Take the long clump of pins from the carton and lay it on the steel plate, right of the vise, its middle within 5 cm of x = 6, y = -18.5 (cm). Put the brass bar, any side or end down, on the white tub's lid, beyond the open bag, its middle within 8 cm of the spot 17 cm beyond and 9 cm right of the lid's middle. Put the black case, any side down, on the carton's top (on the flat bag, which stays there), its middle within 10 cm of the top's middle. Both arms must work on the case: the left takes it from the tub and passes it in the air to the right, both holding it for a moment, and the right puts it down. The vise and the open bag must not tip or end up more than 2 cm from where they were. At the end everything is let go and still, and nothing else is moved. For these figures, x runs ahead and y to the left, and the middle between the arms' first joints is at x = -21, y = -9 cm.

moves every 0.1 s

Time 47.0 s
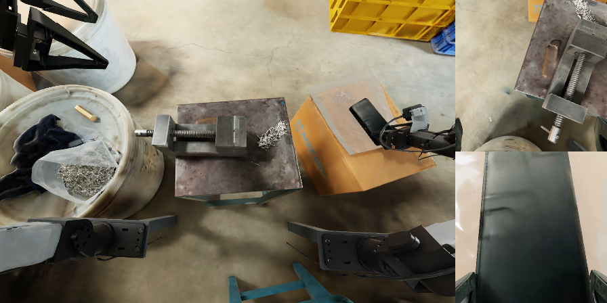C572 R639647317477575562595502532081 L450548308555581521537499407098

R507495503 L492508496497499504500
R504496502 L493508496497499504500
R502496502 L493508496497499504500
R502496503 L493508496497499504500
R501496503 L493508496497499504500
R502496503 L493508496497499504500
R501496503 L493508496497499504500
R502495503 L494507496497499504500
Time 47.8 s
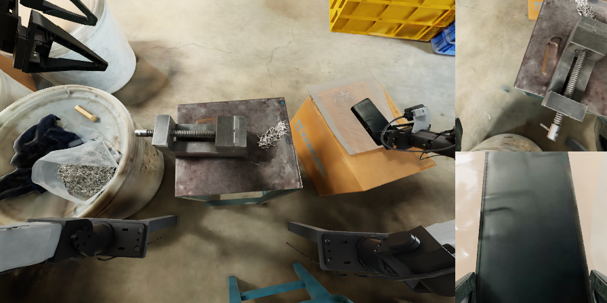C572 R640647317478575562595502531081 L449549308554582520538498407098

R502496503 L496505497498499503500
R502496503 L497503498
R502496503 L498502499
R501495503
R501495503
R502496502
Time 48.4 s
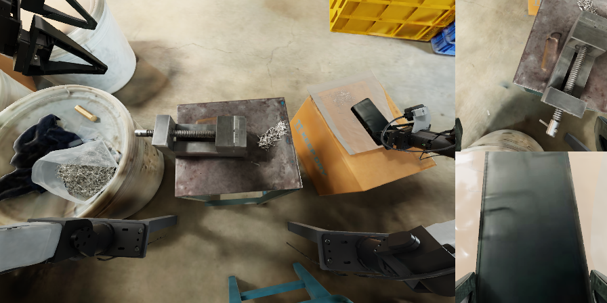C572 R640647317478575562595502531081 L448549308553583520538498408098

R501496502502499499514
R501496503502499499507
R501496502502499499506
R501496502
R501496502
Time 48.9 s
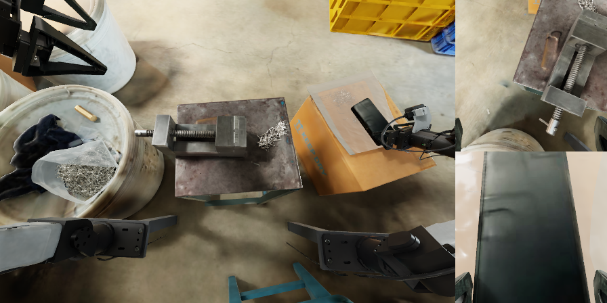C572 R641647317478575563595501531088 L448550307552583519538498408098

R500496502
R500496502
R499496501501499500510
R499496501501499500510
R499496501501499500506
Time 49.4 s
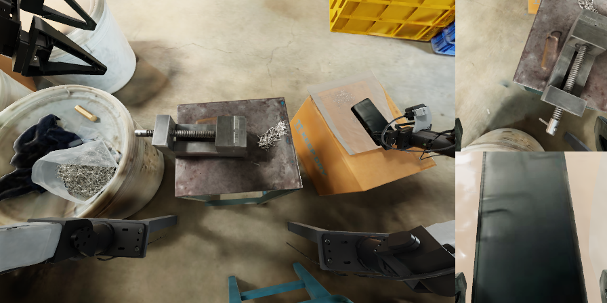C572 R641647318478575563595501531097 L448550307552583519538498408098

R499496501
R500490498
R502485494
R504473487
R506460483
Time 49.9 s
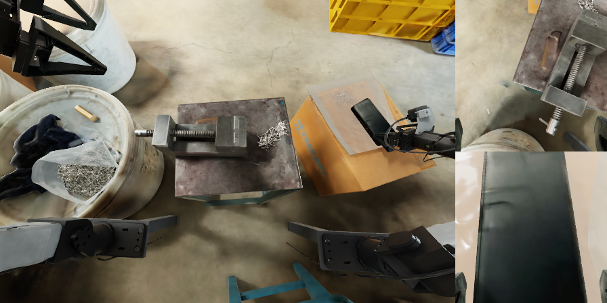C572 R642646316478575562595502531097 L448550307552583519538498408098

R505444482
R502436483
R497440486
R492448487500498502500
R489463489499498504500
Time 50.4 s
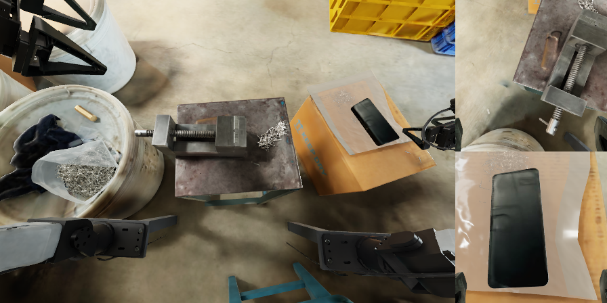C572 R647624311481574565595497531097 L448550307552583519538498408098

R490472491498498504500
R492482494499499503500
R495486497
R497488499
R498488500
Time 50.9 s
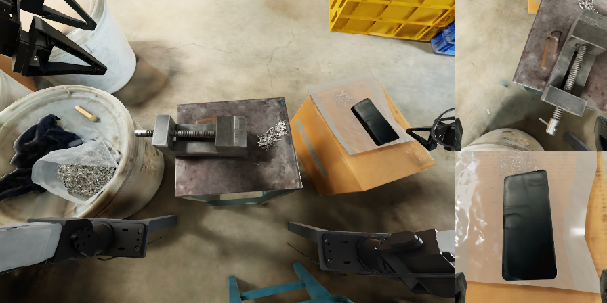C572 R645620309478575563595501531097 L448550307552583519538498408098

R499488500
R499488500
R499488500
R499488501
R499488501
R499488501
R499488501
R499488501
R499489501
R498494500
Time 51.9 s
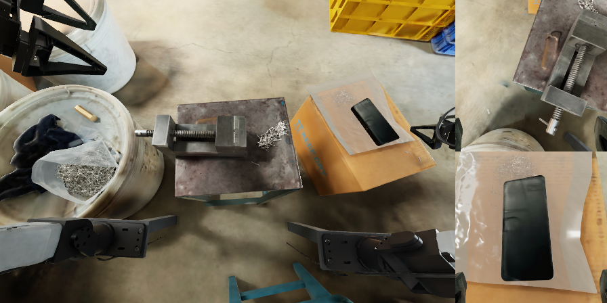C572 R645617309479574564595499532097 L448550307552583519538498408098

R498499499
R497502498
R497503498
R498502499
R498502499
R498502499
R498502499
R498502499
R498502499
R498502499
R498502499
R498502499
R498502499
R499502499
hold
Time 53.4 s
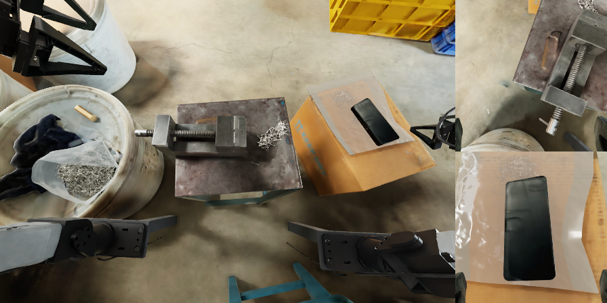C572 R645617309479574564595500532097 L448550307552583519538498408098

hold
hold
hold
hold
hold
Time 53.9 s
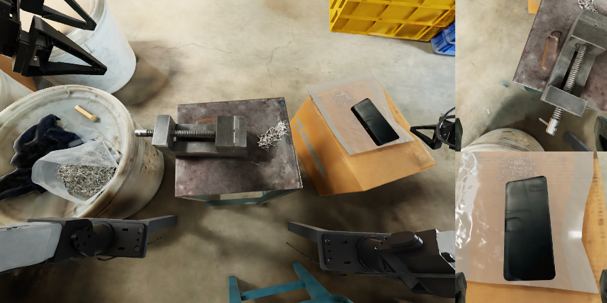C572 R645617309479574564595500532097 L448550307552583519538498408098

hold
hold
hold
hold
hold
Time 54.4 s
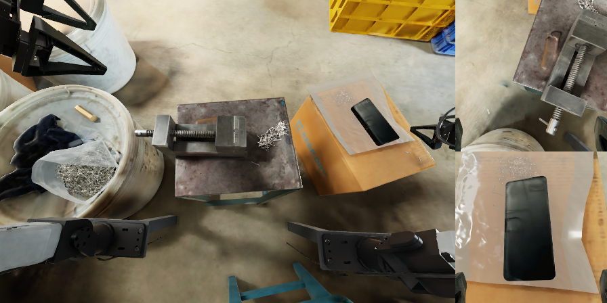C572 R645617309479574564595500532097 L448550307552583519538498408098

done
